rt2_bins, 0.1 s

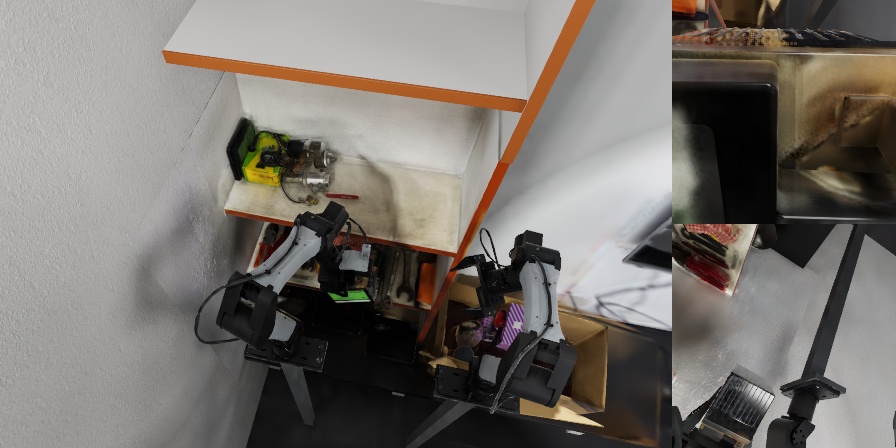R 185 -162 59, 4 64 -77, -85 -39 -36, 98. L 168 124 20, -5 -41 -91, -99 -7 9, 72. Camera -318 45 1059, 53 11 -84, 21 -98 0

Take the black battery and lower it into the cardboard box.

0 124 133 125 134 142 121 0 121 111 118 128 129 127 176
